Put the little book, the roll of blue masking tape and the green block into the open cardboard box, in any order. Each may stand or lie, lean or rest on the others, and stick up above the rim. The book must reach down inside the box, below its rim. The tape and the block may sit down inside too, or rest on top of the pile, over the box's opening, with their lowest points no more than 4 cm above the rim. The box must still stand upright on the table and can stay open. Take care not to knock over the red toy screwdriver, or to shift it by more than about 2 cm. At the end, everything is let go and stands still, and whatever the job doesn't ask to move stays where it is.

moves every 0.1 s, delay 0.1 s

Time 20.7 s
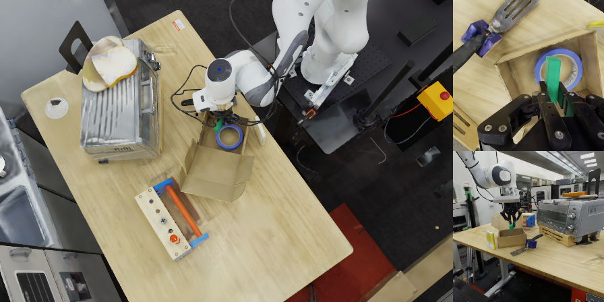C572 R497827380501600498587498451015e577696440

R503506494502490502490
R498504501502495502490
R496502503502497502490
R496502503502498502490
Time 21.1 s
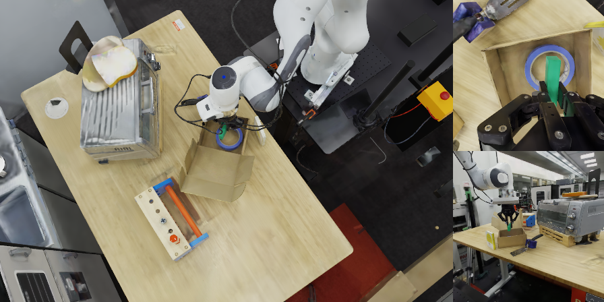C572 R500828377502600498592498461015e576696439

R496502503502499502490
R497502502
R498501502
hold
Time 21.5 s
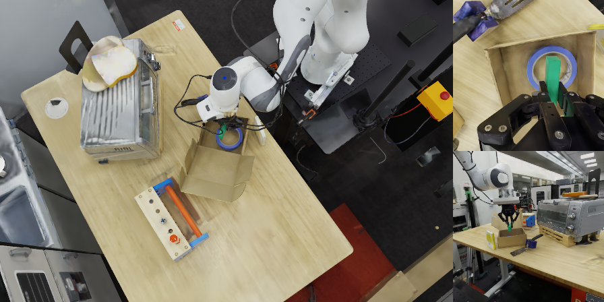C572 R499829377500600500593500463015e576697439

hold
hold
hold
hold
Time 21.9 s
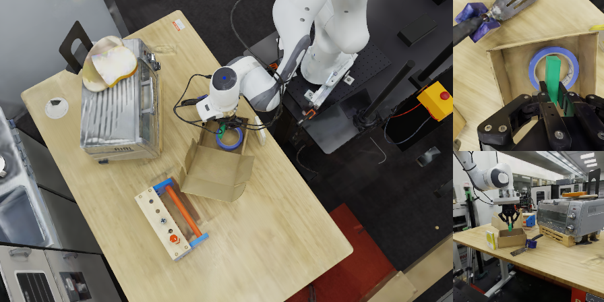C572 R498829378500600500593500462015e576697439

hold
hold
hold
hold
